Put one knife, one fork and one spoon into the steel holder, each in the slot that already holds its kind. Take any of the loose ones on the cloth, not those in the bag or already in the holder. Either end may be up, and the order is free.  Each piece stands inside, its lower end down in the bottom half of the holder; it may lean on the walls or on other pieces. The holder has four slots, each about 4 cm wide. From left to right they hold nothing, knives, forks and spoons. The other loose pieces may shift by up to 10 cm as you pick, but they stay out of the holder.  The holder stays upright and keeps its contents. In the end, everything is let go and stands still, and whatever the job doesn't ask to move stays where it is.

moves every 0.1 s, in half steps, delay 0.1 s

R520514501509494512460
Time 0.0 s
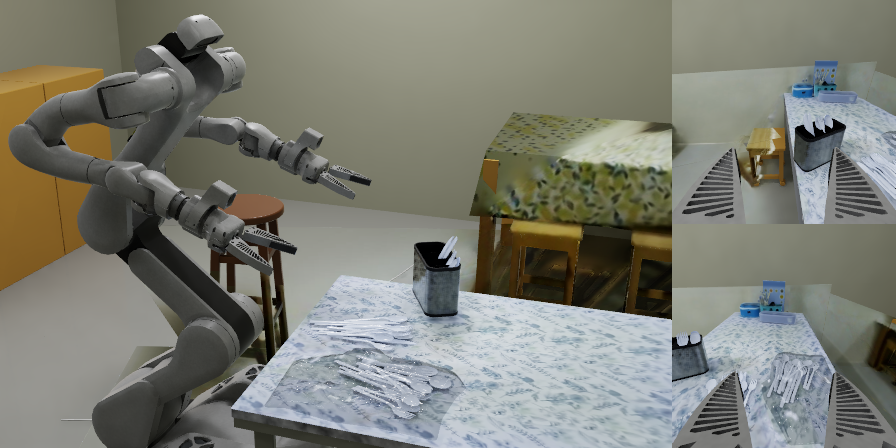C520 R472661636588536468467497406119e330617707 L520659756588532465463500407119e365610816

R538528505517488523460
R554524508521484527460
R558520508521482527460e667708370
R563520509521480528460e676682318
R563520504520478525471e644614221
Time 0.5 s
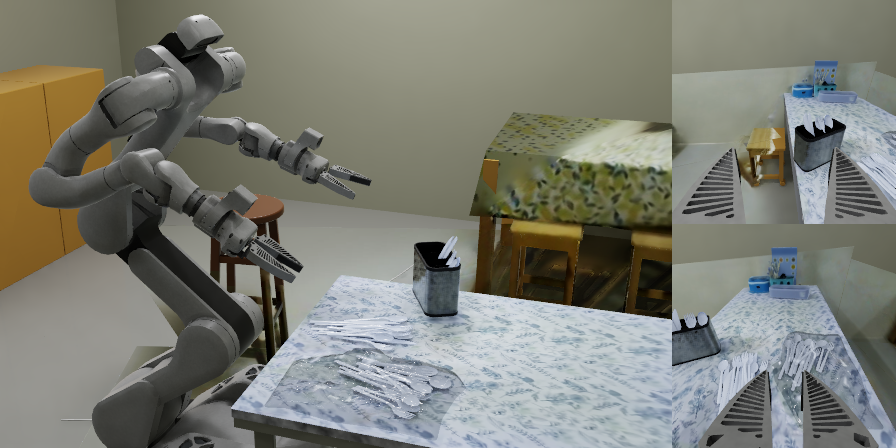C520 R481670638581556485476509403022e346641688 L520659756588532465463500407119e365610816

R546514498512482526487e610556227
R547520493513480534500e618514202
R552524489517476541500e624470179
R555530482518476549500e631422163
R557532470518478555500e641376166
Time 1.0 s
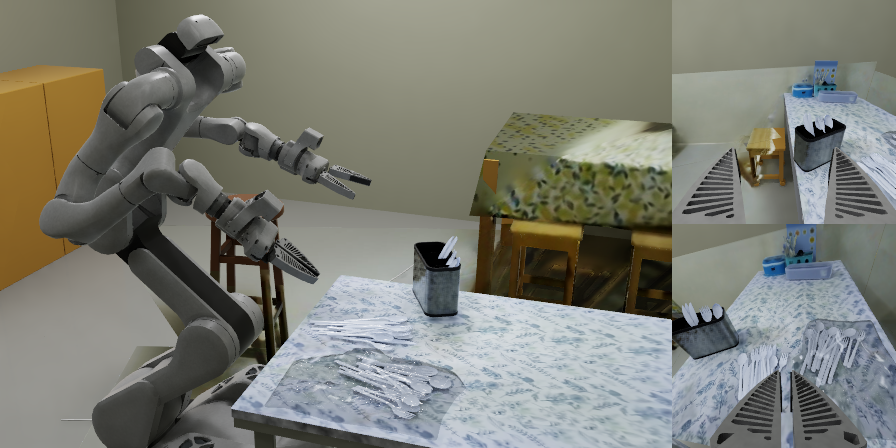C520 R489675644576565500485517403012e362648656 L520659756588532465463500407119e365610816

R559538463515488563500e653334183
R554546446508502567500e666304219
R551552424498516569500e682316283
R550548400488526564500e684308334
R557538402484530559500e689306377
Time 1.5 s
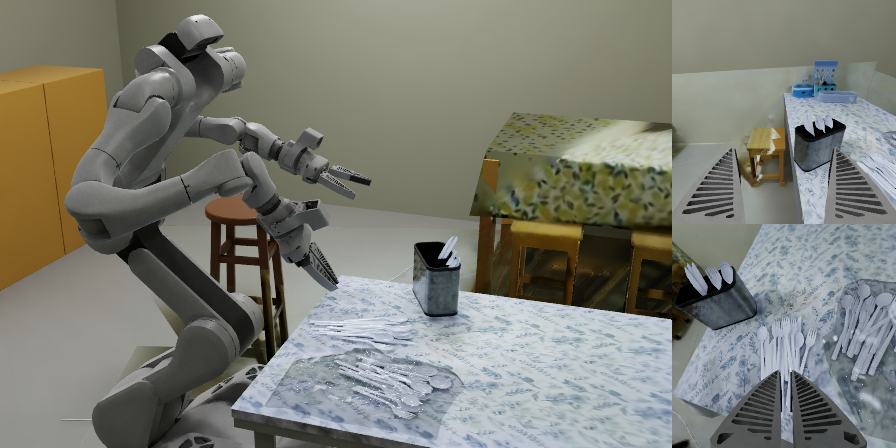C520 R500687655546587517489525404012e389629616 L520659756588532465463500407119e365610816

R563536411486532559500e701302410
R567540409482536562500e722294437
R571544403480540567500e744294469
R574544396476540569500e753304498
R576538382471538566500e748316525
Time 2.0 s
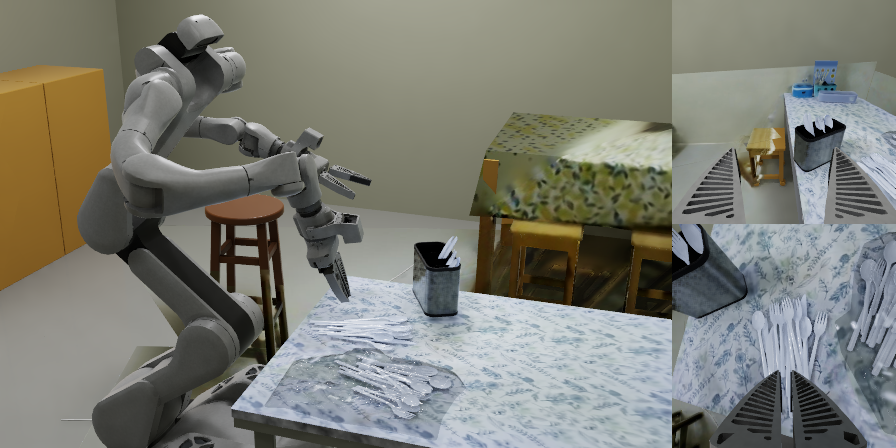C520 R505698662521596521477526406012e417612609 L520659756588532465463500407119e365610816

R570516367466532551500e701328524
R566490360463526533500e646344520
R566466378469518514500e592374513
R568464430482512504500e571420525
R548488484495506504500
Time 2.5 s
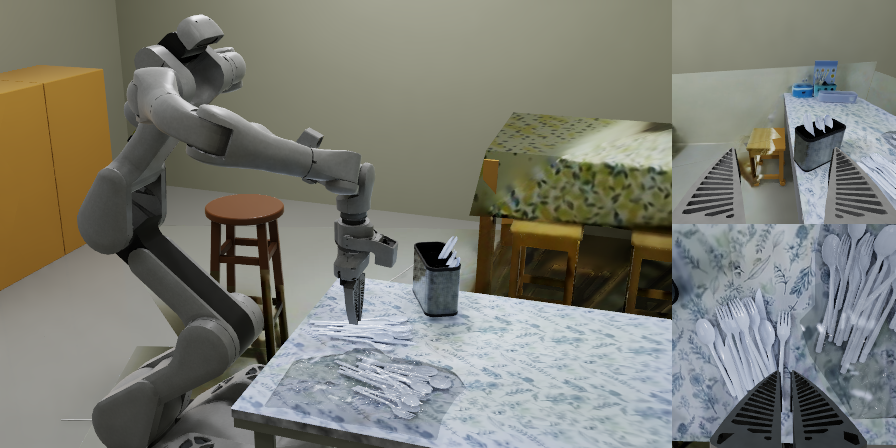C520 R513700646502600505461505408012e440595612 L520659756588532465463500407119e365610816

R524512506498502507500
R509520507499500509500
R500520504499500509500e534488528
R497518503501500508500e529480521
R514502503
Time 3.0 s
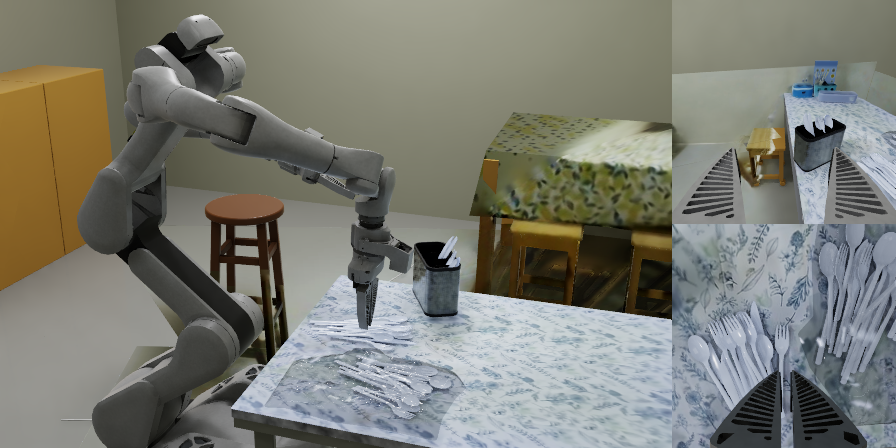C520 R516704646495600504459502409012e450593619 L520659756588532465463500407119e365610816

R512502504501500502500
R503508503500502504500
R498514505500502506500
R494512502e517496517
R494508502e510490509
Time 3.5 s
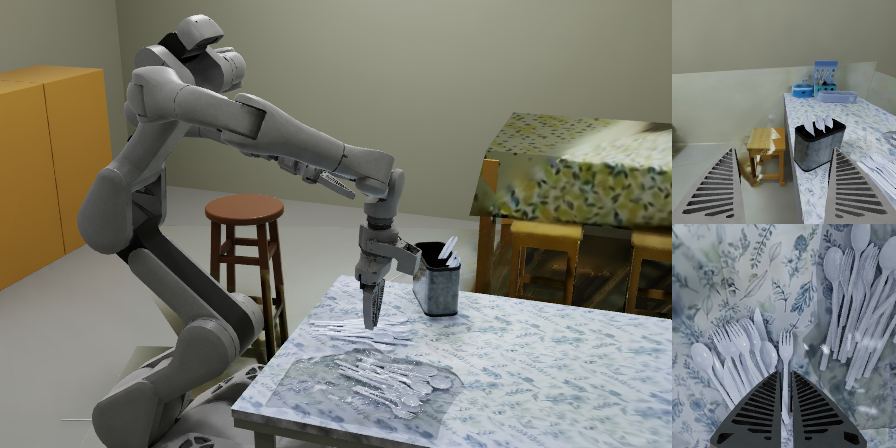C520 R517706647492600504458501409012e453592622 L520659756588532465463500407119e365610816

R505496502
R503496501
hold
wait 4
R500516500
R498528501
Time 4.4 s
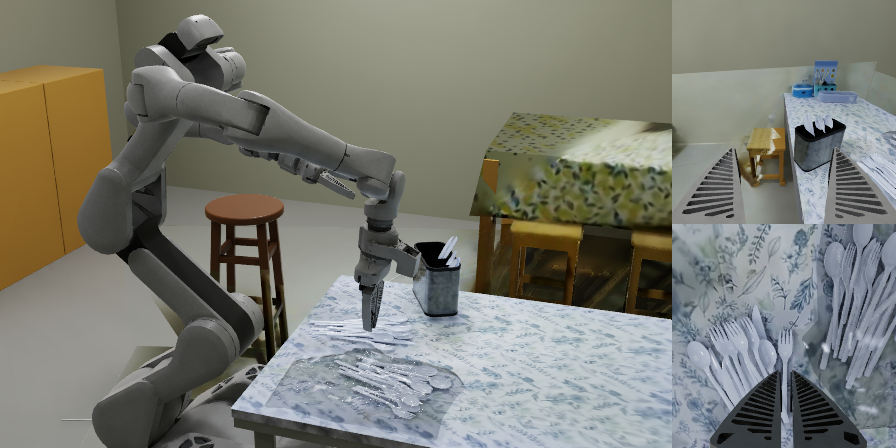C520 R518707647493600505458502409012e454592623 L520659756588532465463500407119e365610816

R495534498
R495530498
R497522497
R497518497
R499518496
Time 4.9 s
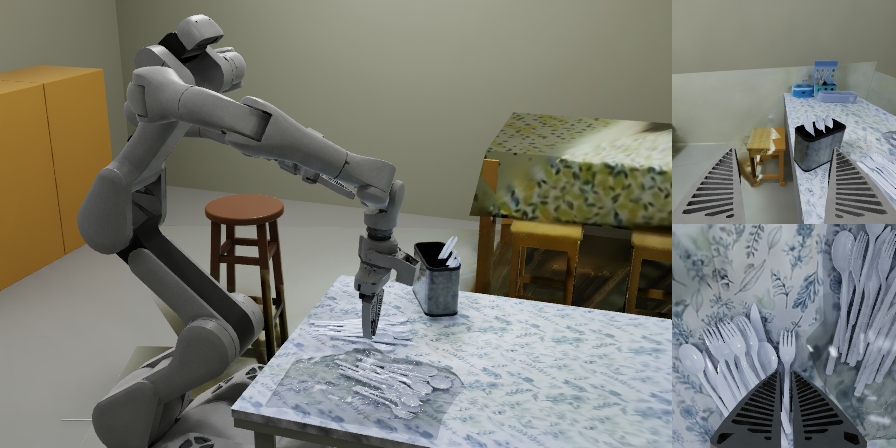C520 R518712648493600505458502409012e455595624 L520659756588532465463500407119e365610816

R499518496
R497516497
R497514497
R498514494
R498514494
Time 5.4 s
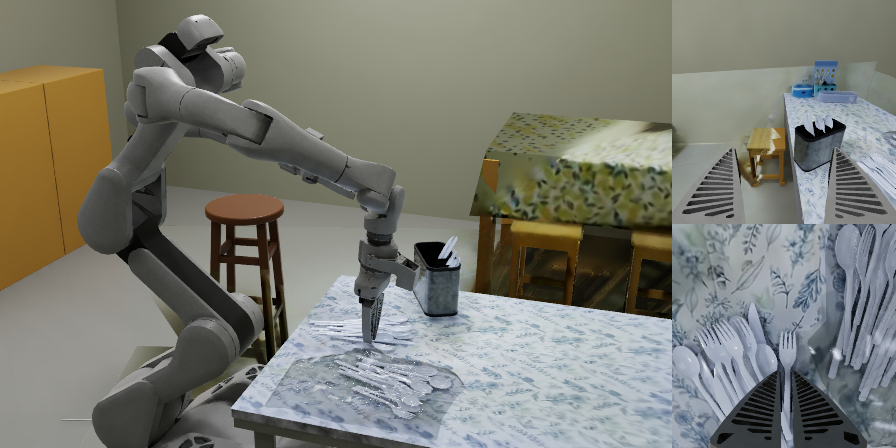C520 R518714647493600505458502409012e455597625 L520659756588532465463500407119e365610816

R497510497
R497508497
R497506497
R497504497
R497504497
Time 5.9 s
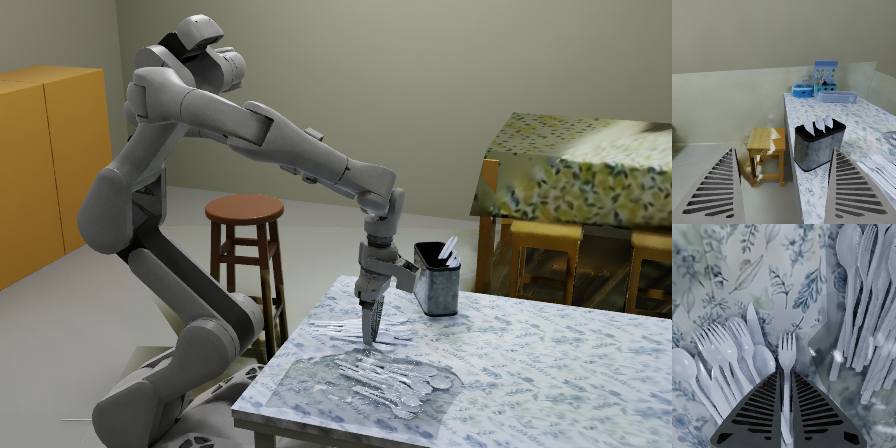C520 R518715647493600505458502409012e455597626 L520659756588532465463500407119e365610816

R497504497
R497504497
hold
hold
hold
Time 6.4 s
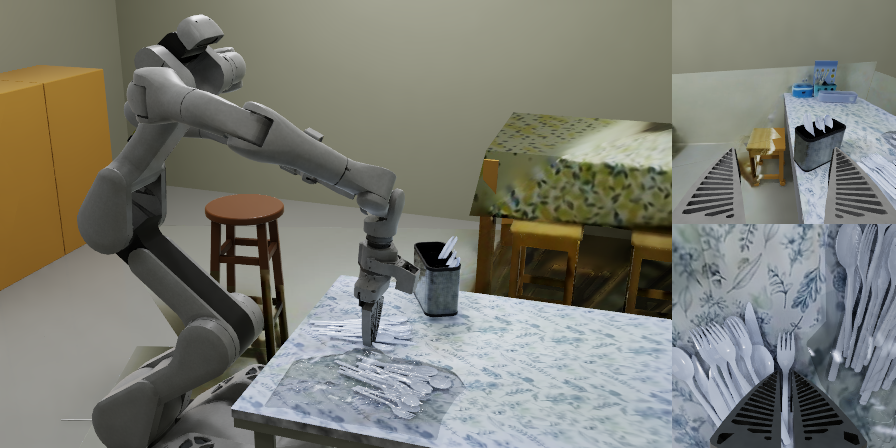C520 R518716647493600505458501409012e455597626 L520659756588532465463500407119e365610816

R500500500500502500495
R500500500500502500495
R500500500500502500495
R500500500500500500495
R500500500500500500495
R500500500500500500495
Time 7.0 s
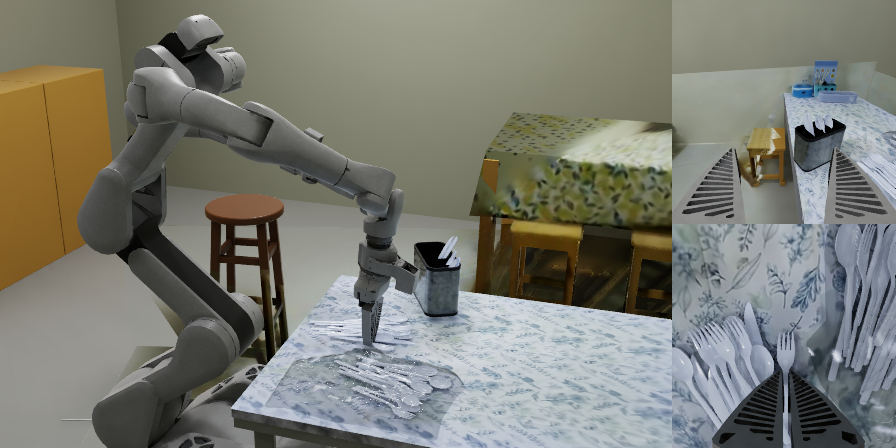C520 R518716647493600505458501409006e455597626 L520659756588532465463500407119e365610816

R500500500500500500507
hold
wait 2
R508494493
R513488484
R518478480
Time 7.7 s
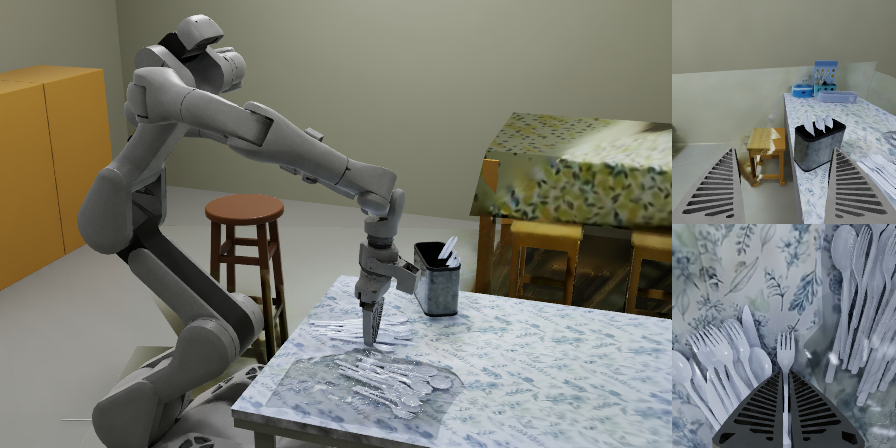C520 R519715644493600504458500409006e454596625 L520659756588532465463500407119e365610816

R525470480500498496500
R525438493500492483500
R525410499497488474500
R535388513495488463500
R539384520495486459500
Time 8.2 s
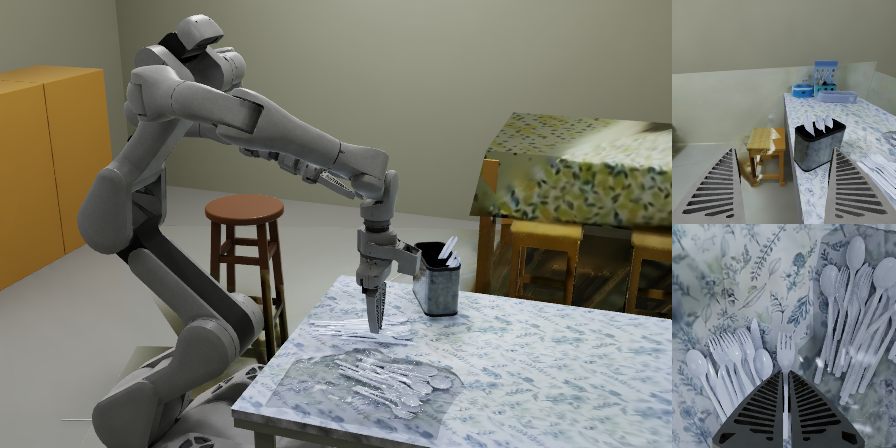C520 R523698644510600501467504406006e447586616 L520659756588532465463500407119e365610816

R545386535495486459500
R553390546496486461500
R559402557494484460500
R563410562494484460500
R557428562496486465500
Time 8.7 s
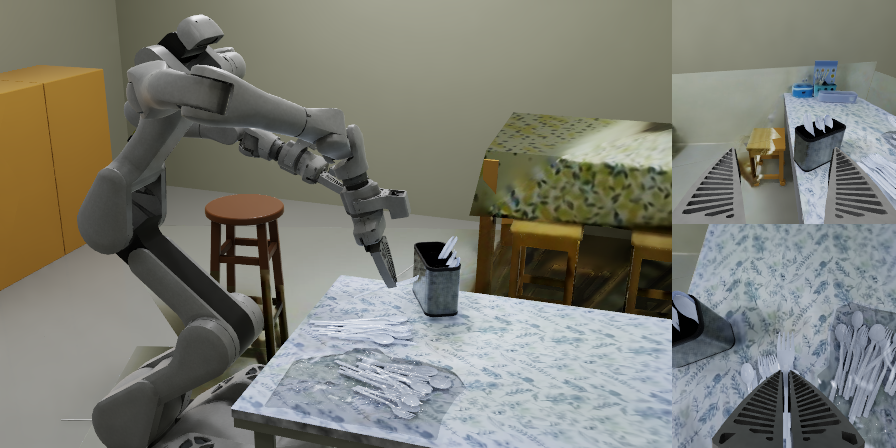C520 R533678655539592500480508402006e437577608 L520659756588532465463500407119e365610816

R552444555498488471500
R547452553497490474500
R530468536498494484500
R529474538498494484500
R543468548498490477500e516490509
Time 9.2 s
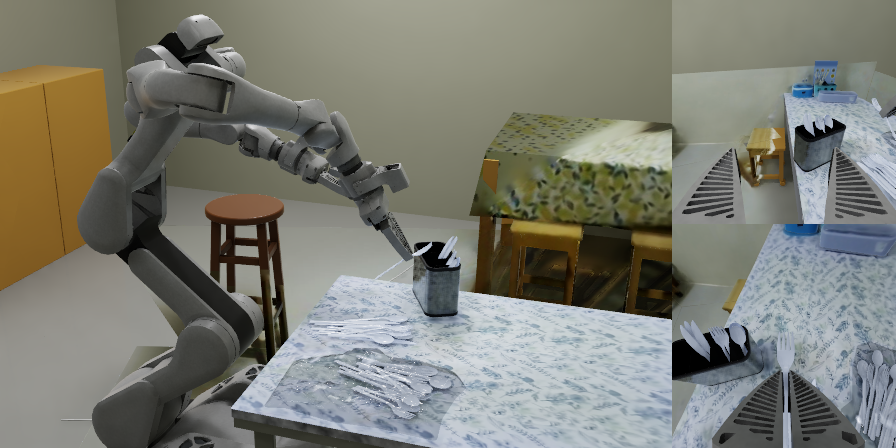C520 R543669665555583501489508401006e438576608 L520659756588532465463500407119e365610816

R548466561497488474500e522492513
R532474539498492484500
R530478540498492484500
R540478549496490478500
R544478561497490475500
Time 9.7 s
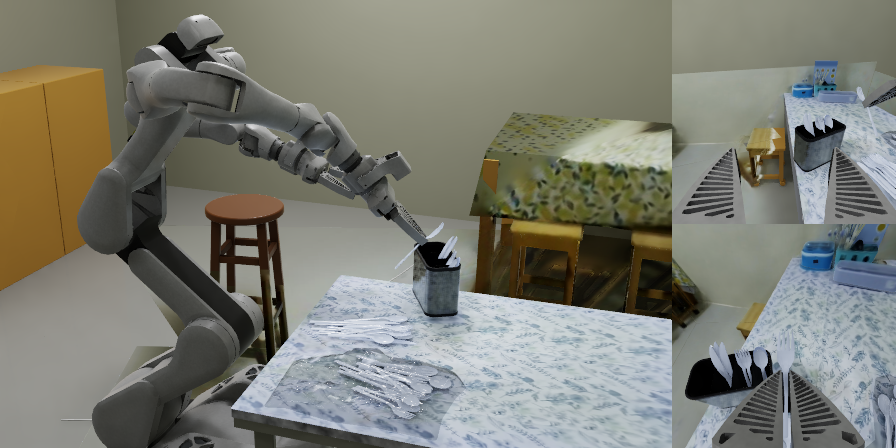C520 R553663677570572504498507400006e441576611 L520659756588532465463500407119e365610816

R524490540499494485500
R524492540497492486500e523500517
R538486550497490480500e530506523
R548476559497490475500
R531488542499492485500
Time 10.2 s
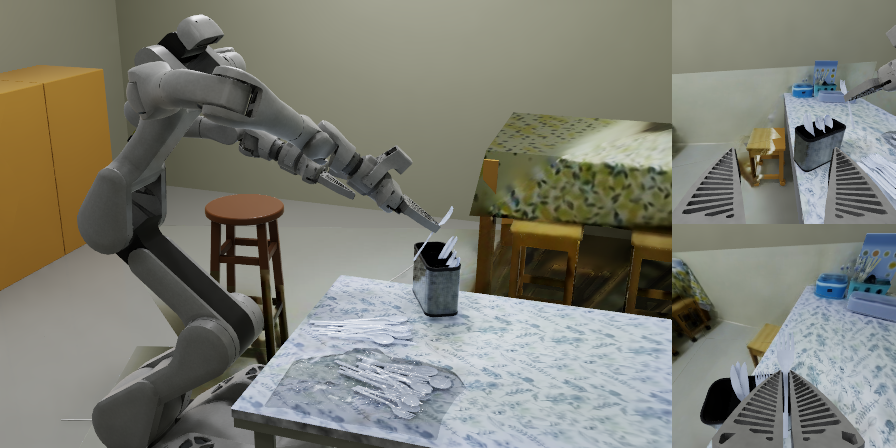C520 R562659688580559508506505400006e447579615 L520659756588532465463500407119e365610816

R521496533498494490500
R524490531498494488500
R522494530498496488500
R519494523498496490500
R514496520499496492500
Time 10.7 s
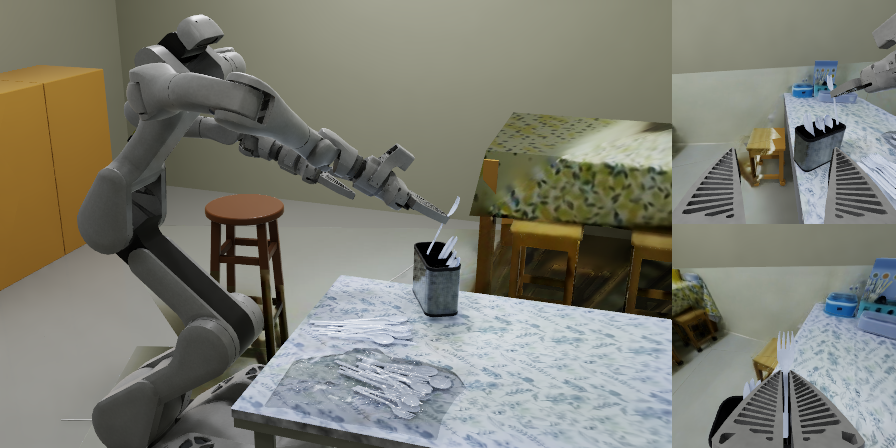C520 R566658695585552510510502401006e451582619 L520659756588532465463500407119e365610816

R513494517499496492500e513494512
R510496515500498494500e513490512
R514484516500496494500
R514486514500496494500
R512490510498498494500
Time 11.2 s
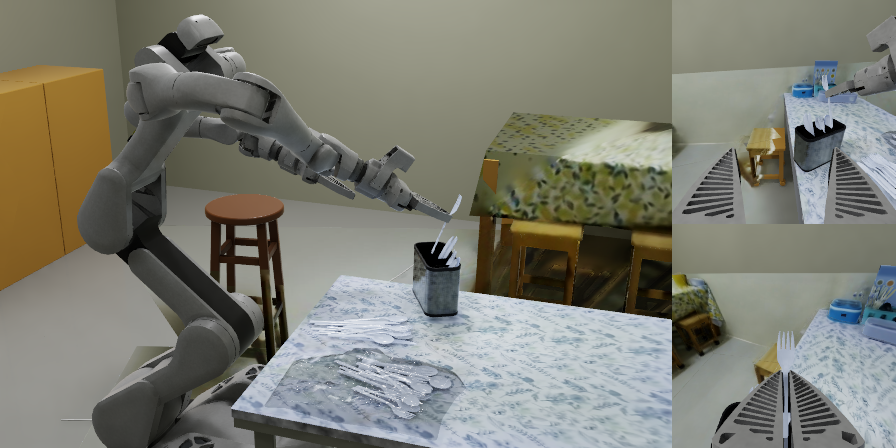C520 R569658697587549511512501401006e454582621 L520659756588532465463500407119e365610816

R509494514498498494500
R506494511
R504496505
R504496500
R503496501
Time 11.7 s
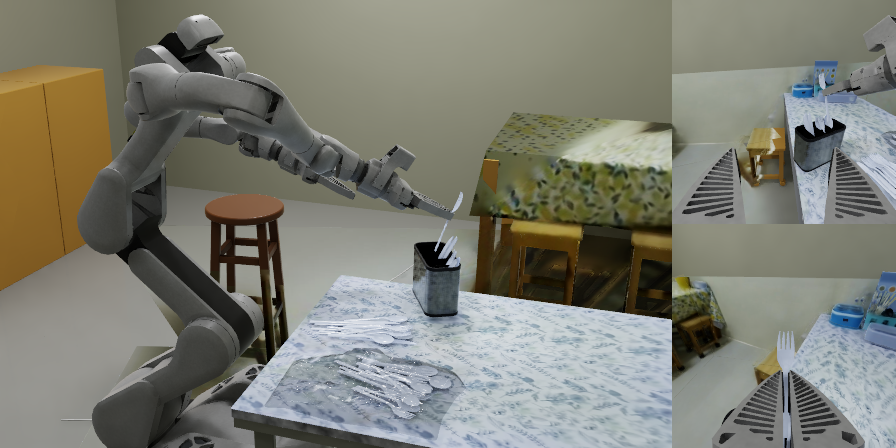C520 R570658699587547512513500401006e455583622 L520659756588532465463500407119e365610816

R503496501e503490503
R503496501e503490503
R504492505
hold
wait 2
R498520501
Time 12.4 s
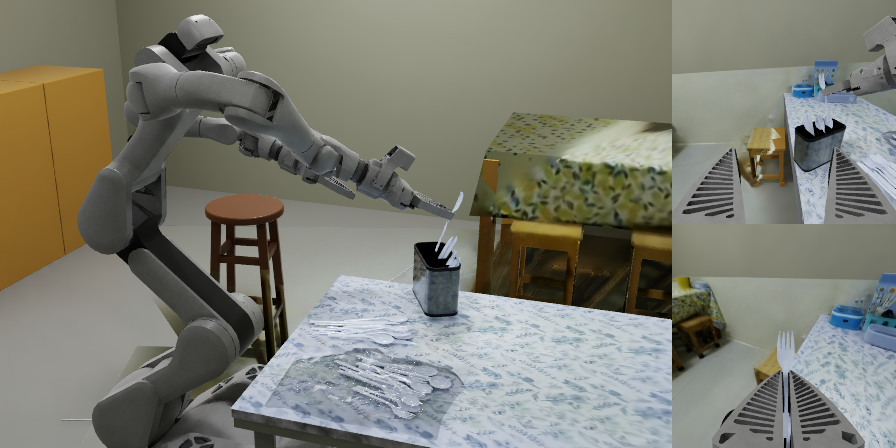C520 R570657699588547512513500401006e455583623 L520659756588532465463500407119e365610816

R493544498
R485570499
R483576500
R483576500
R485570499
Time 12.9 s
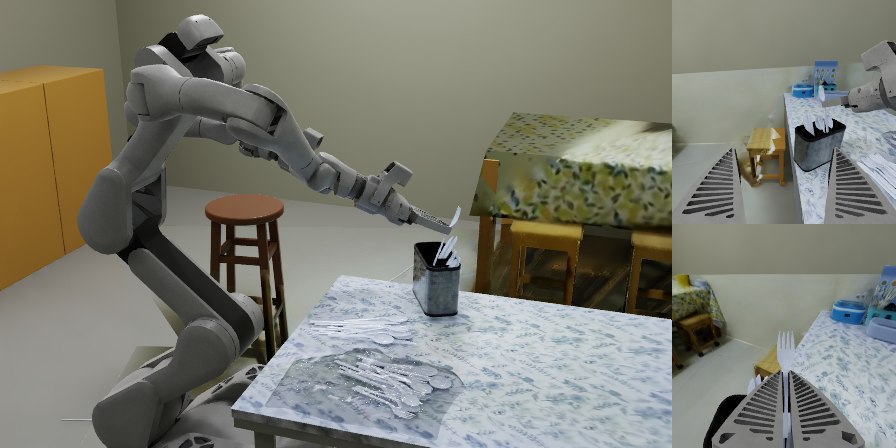C520 R568672699588546512513500401006e455590624 L520659756588532465463500407119e365610816

R489552500
R489544500
R492538501
R490536502
R492528501
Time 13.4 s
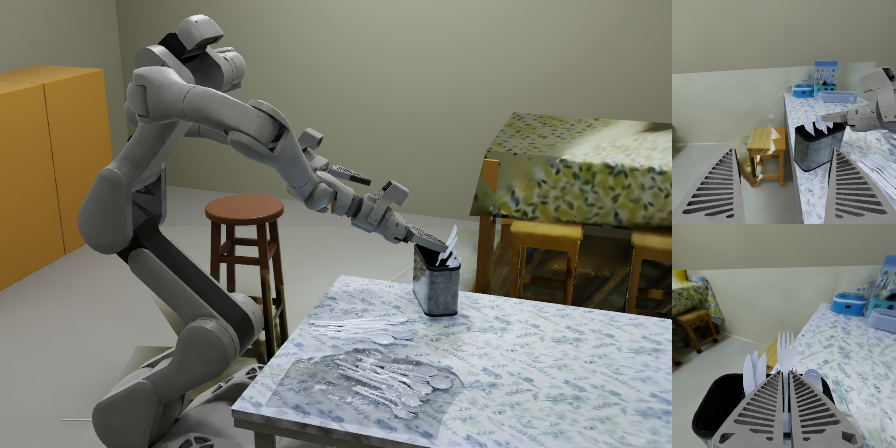C520 R567680698588547511513500401006e455596625 L520659756588532465463500407119e365610816

R492524501
R492520503
R492518503
R494518502
R494516502
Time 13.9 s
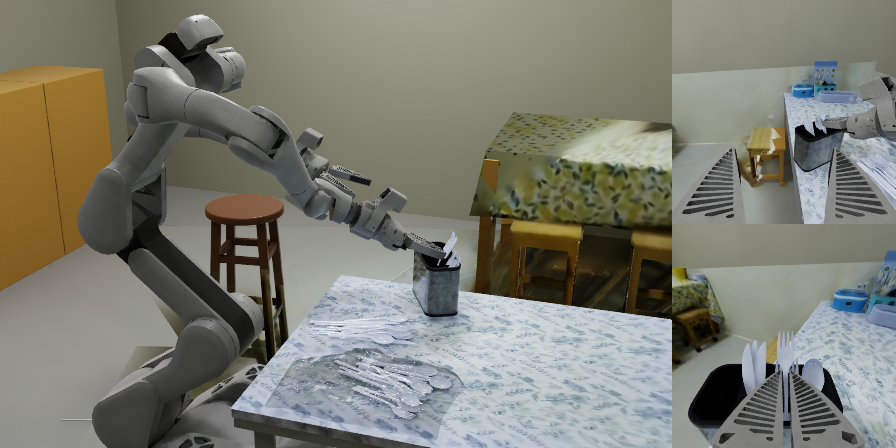C520 R566684698588547511513500401006e455599626 L520659756588532465463500407119e365610816

R494516502
R494514502
R494510502
R494506502
R496504501
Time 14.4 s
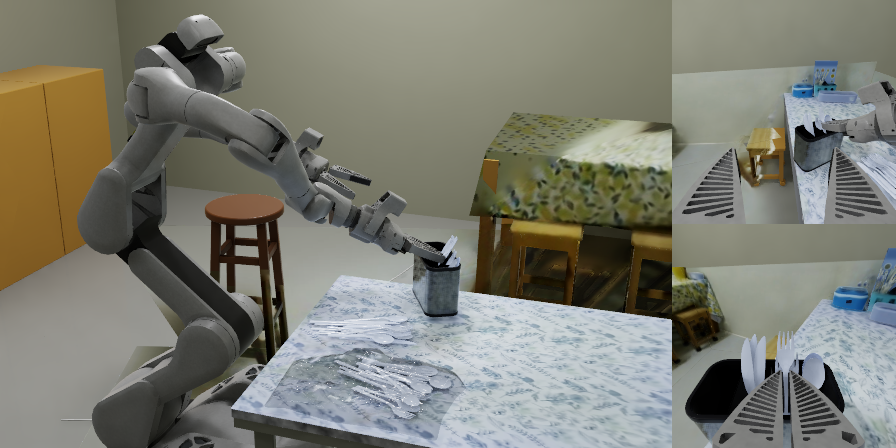C520 R565686698588547511513500401006e454600626 L520659756588532465463500407119e365610816

R496504501
R497504503
hold
hold
hold
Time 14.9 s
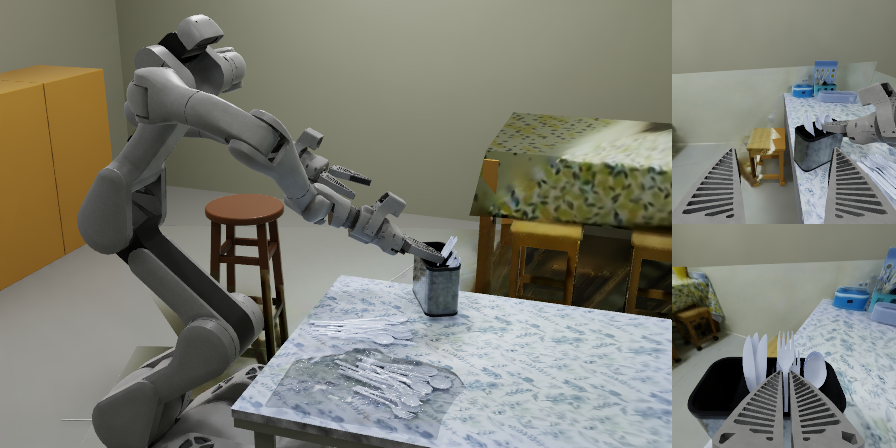C520 R565686699588547512513500401006e454601626 L520659756588532465463500407119e365610816

hold
R501500497500500500514
R499500498500500500506
hold
hold
hold
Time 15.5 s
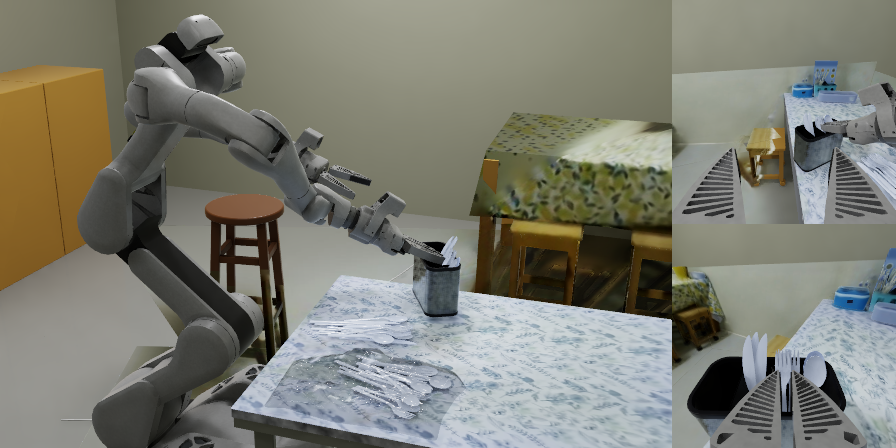C520 R565686699588547512513500401012e454600626 L520659756588532465463500407119e365610816

hold
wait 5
R478480498501500504500
R455462493501500508500
R449456483498502518500
R451458478496504525500
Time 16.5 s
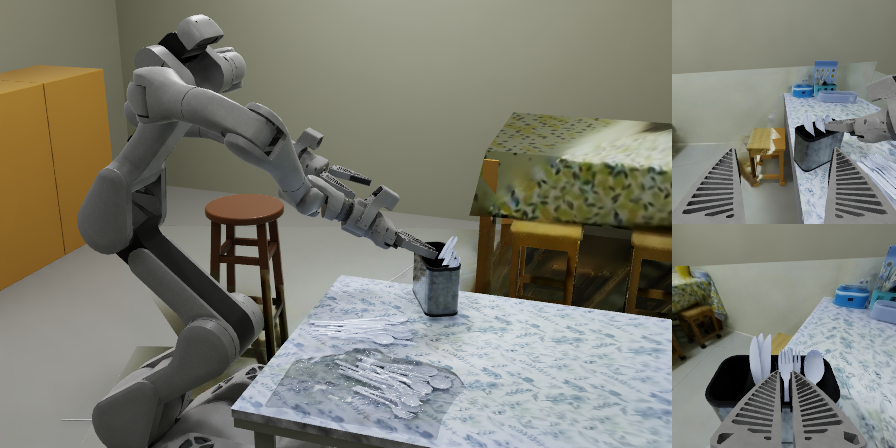C520 R557682698584553512513502401012e453593622 L520659756588532465463500407119e365610816

R457454476498504529526
R459460470497504533526
R464478466496504536515
R465492464495502534500
R470510460497502533500
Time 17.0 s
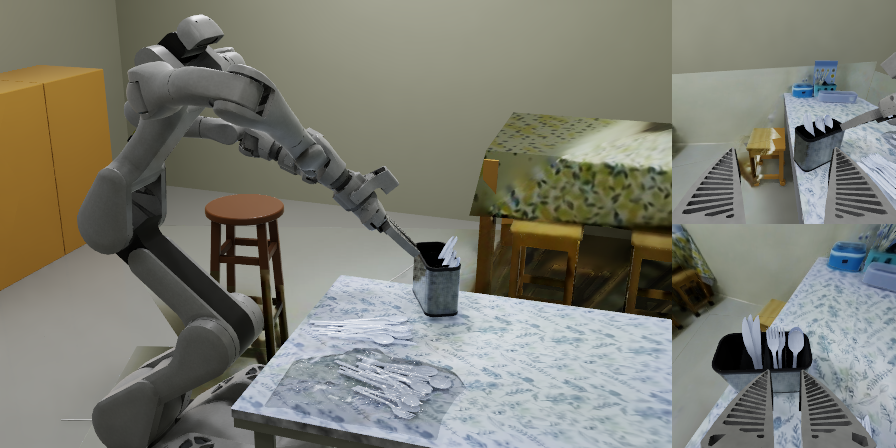C520 R545678690565576507509502400037e451577618 L520659756588532465463500407119e365610816

R474522458498504535500
R480534463499504537500
R483540470499502537500
R487548475497502537500
R487552481497502537500
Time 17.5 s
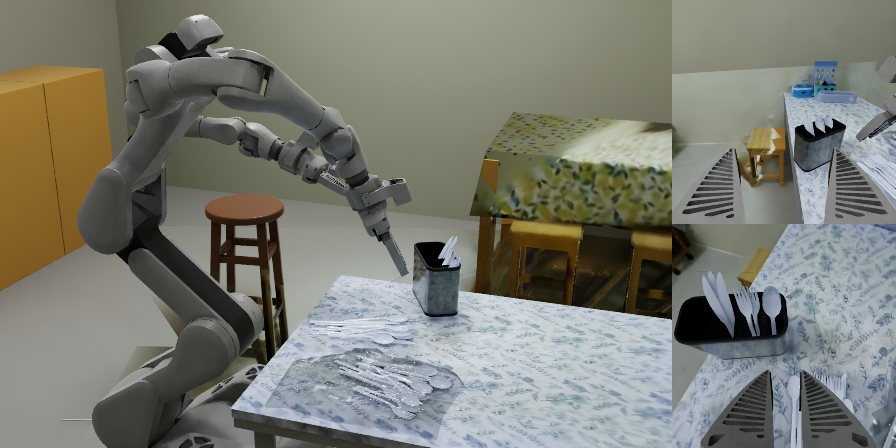C520 R539687679537593503504502400037e455573623 L520659756588532465463500407119e365610816

R486556492498502535500
R489552500501502532500
R489542506501502525500
R491536510501500519500
R492532512501500515500e517546534
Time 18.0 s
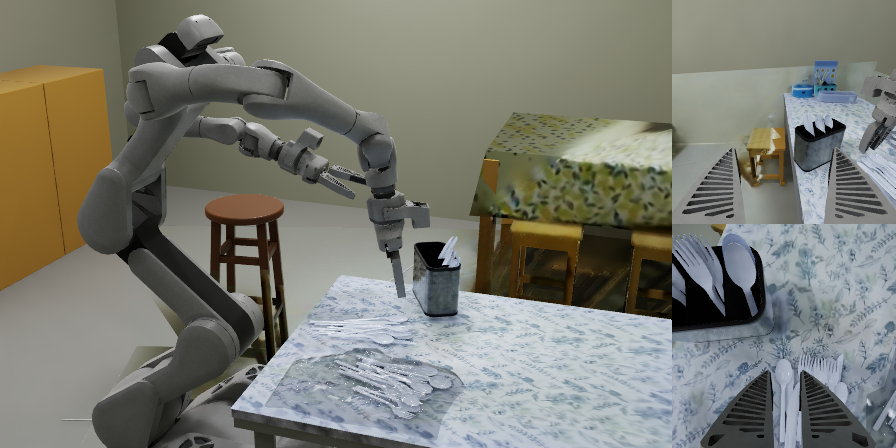C520 R538699676514599501501501400037e464581636 L520659756588532465463500407119e365610816

R492528512502500512500e512546527
R490524508502500510500
R494518507501500508500
R495512510502500506500
R496512512502500506500
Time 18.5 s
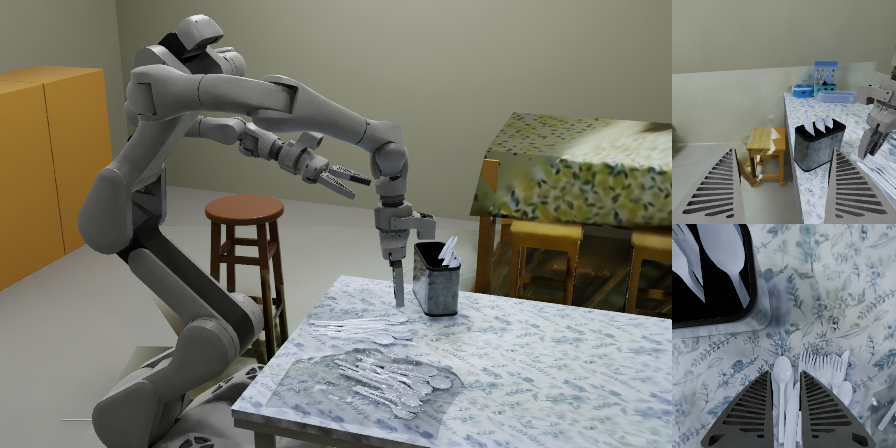C520 R537704675508600500500500400037e467588642 L520659756588532465463500407119e365610816

R495512510502500506500
R493512511502500506500
R493512509502500506500
R495508508e502522516
R495504508
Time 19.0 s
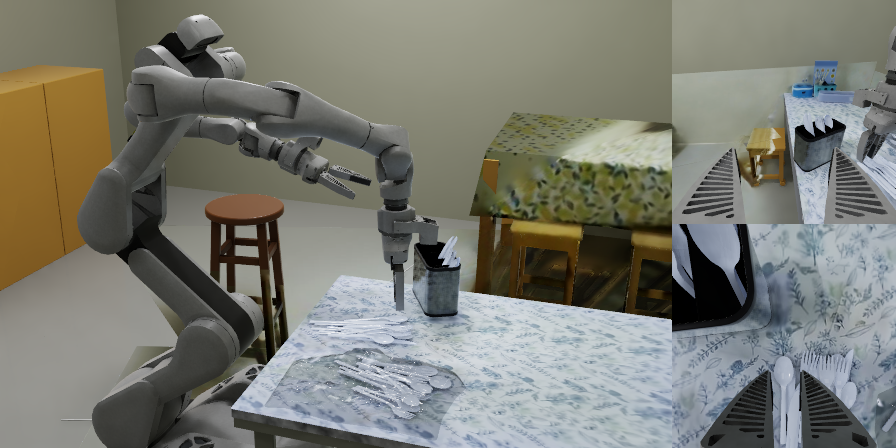C520 R537706676504600501500501400037e468591646 L520659756588532465463500407119e365610816

R494502507
R497500503
R498498505
R498498507
R500500504
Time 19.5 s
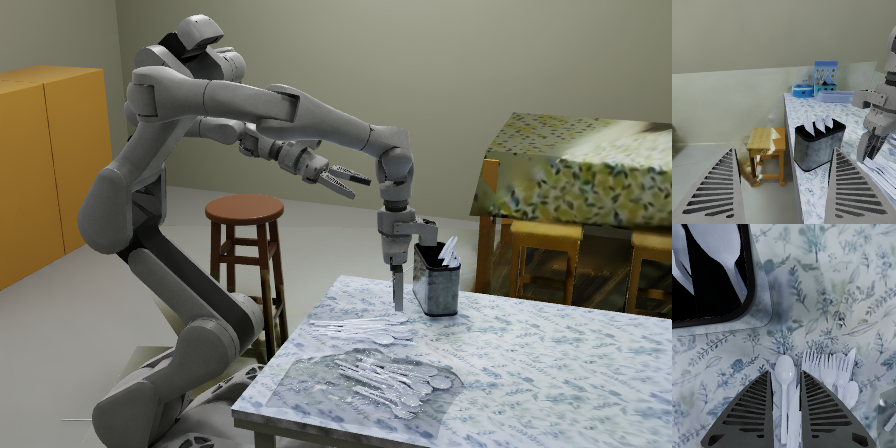C520 R536706676504600501500501400037e468593647 L520659756588532465463500407119e365610816

hold
hold
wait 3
R500514500
R500526500
R499530503
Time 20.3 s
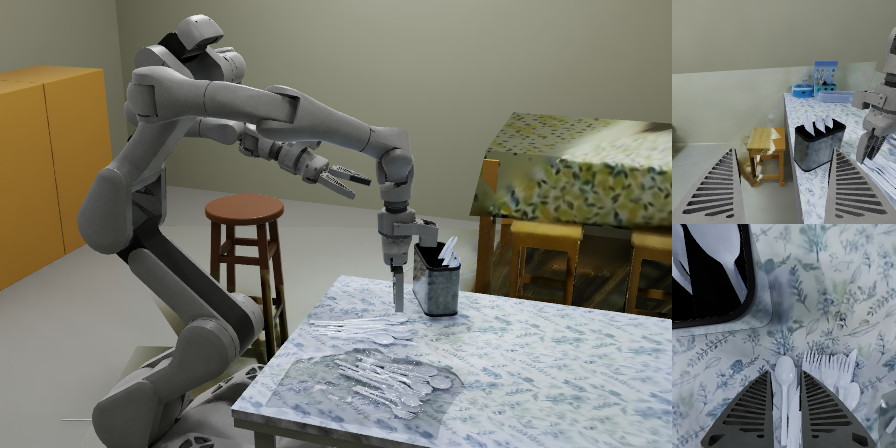C520 R536708676504600501500501400037e468594648 L520659756588532465463500407119e365610816

R498528501
R497520499
R497516497
R497516497
R496516495
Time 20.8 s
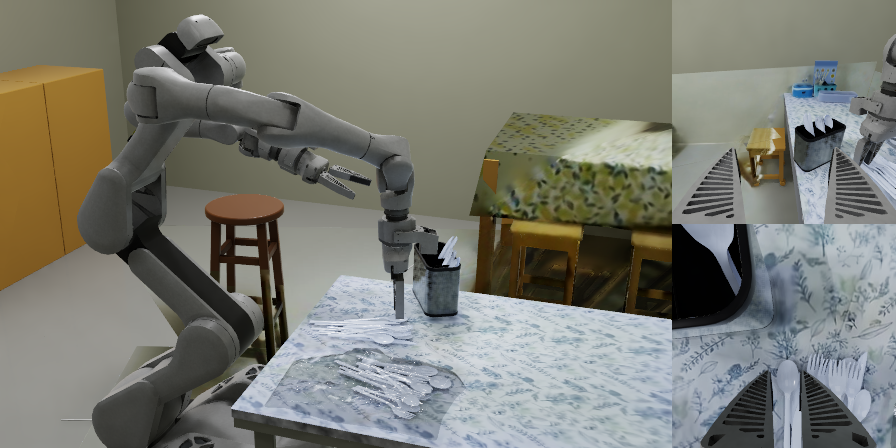C520 R537713677504600502500502400037e468598650 L520659756588532465463500407119e365610816

R496516495
R496512495
R497512497
R496510495
R496508495
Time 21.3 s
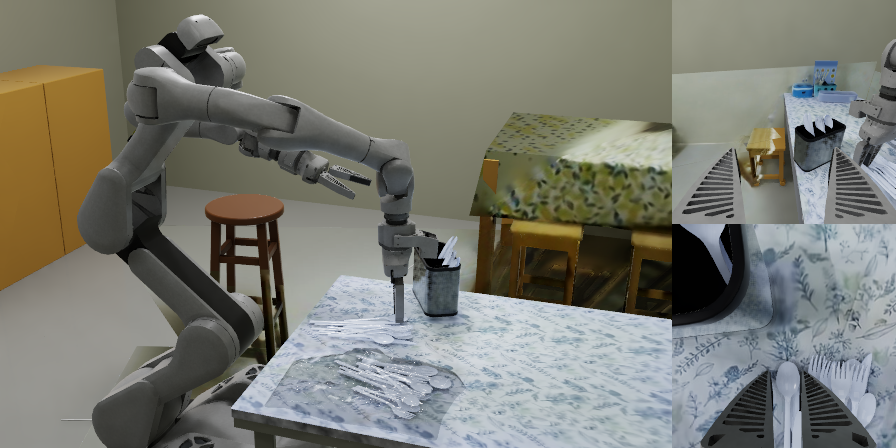C520 R537715677504600502500502400037e468599651 L520659756588532465463500407119e365610816

R496506495
R498506494
R499504496
R498504494
R498504494
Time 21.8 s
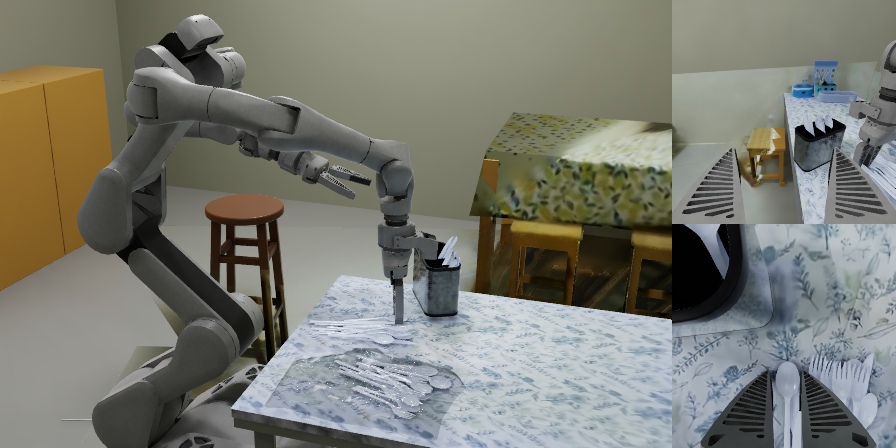C520 R536715677504600502500502400037e468600651 L520659756588532465463500407119e365610816

hold
hold
hold
hold
hold
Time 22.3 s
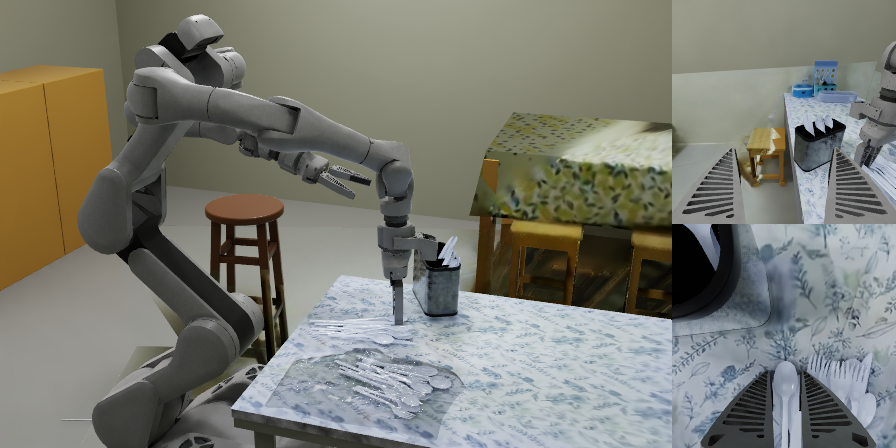C520 R536716676504600501500501400037e468600651 L520659756588532465463500407119e365610816

hold
hold
R500500500500502500494
R498500501500502500494
R499500503500502500489
R501498504500500500493
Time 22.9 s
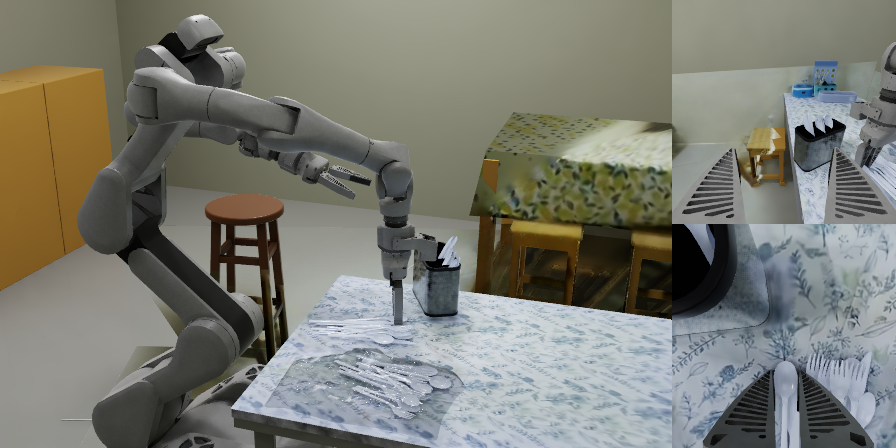C520 R536716676504600501499501400030e468600651 L520659756588532465463500407119e365610816

R501498504500500500494
R499500503501500502495
R498500501501500502495
R498500501500500500505
hold
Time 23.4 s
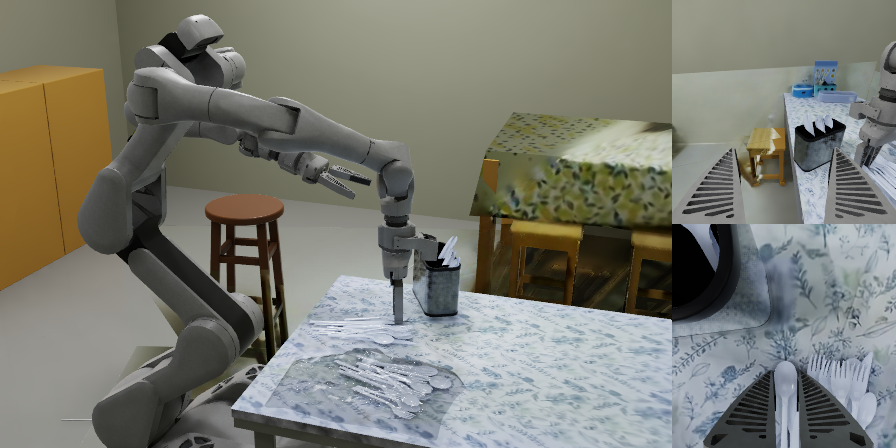C520 R536716677503600501499501400030e468600652 L520659756588532465463500407119e365610816

R504498499
R504498499
hold
hold
hold
